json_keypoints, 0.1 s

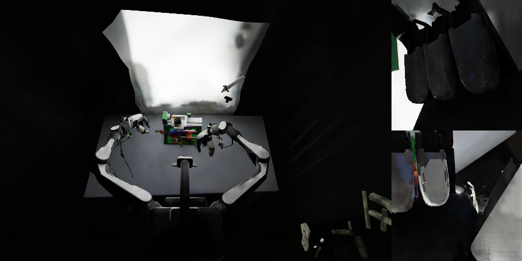R 368 -116 113, -84 31 -43, -52 -64 56, 84, tips 35 130 70, 39 18 79, 26 76 4, 40 74 -8, 53 73 -26. L 536 260 115, -8 -94 -33, 99 -3 -17, 28, tips 36 -100 71, 36 -46 72, 20 -73 12, 33 -72 -2, 47 -71 -16. Camera -172 -18 1301, 51 -3 -86, -1 -100 2
{"right": {"points": [469.1, -153.3, 165.4, 395.0, -82.1, 84.2, 340.3, -149.4, 142.3], "thumb": [34.7, 129.9, 70.4], "index": [39.5, 18.4, 78.6], "middle": [26.1, 75.7, 4.3], "ring": [39.7, 73.7, -8.3], "little": [53.0, 73.2, -26.0]}, "left": {"points": [546.1, 372.5, 155.1, 559.9, 259.1, 111.2, 512.7, 260.4, 119.1], "thumb": [36.2, -100.4, 70.8], "index": [35.9, -46.2, 72.4], "middle": [19.9, -72.7, 11.9], "ring": [33.3, -71.8, -2.0], "little": [47.3, -71.2, -15.5]}}

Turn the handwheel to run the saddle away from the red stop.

{"right": {"points": [456.4, -126.0, 167.4, 380.6, -65.4, 83.1, 334.4, -132.3, 127.1], "thumb": [35.6, 126.2, 70.6], "index": [40.2, 21.6, 78.5], "middle": [26.0, 75.7, 4.2]}, "left": {"points": [545.8, 369.5, 153.7, 561.4, 255.7, 109.6, 507.7, 257.8, 118.7], "index": [35.9, -46.7, 72.3]}}
